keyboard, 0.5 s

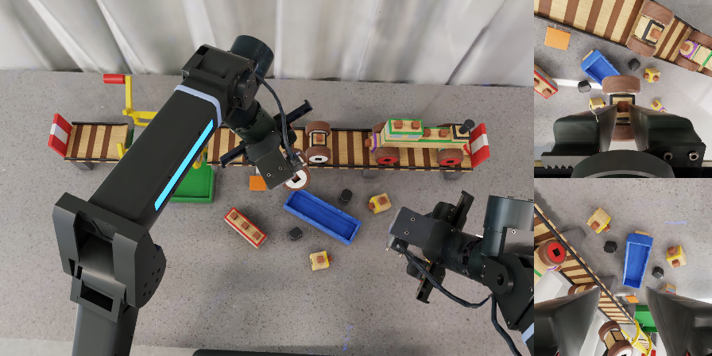R 232 646 125, -32 86 40, -45 24 -86, 45. L 27 636 263, 48 87 -13, 83 -41 37, 13. Camera 845, -1 94 33, 100 1 0

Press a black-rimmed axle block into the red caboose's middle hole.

R> a23 r36 w2 i13 q3 j15 L> d35 r15 s27 k14 q5 l11 x13
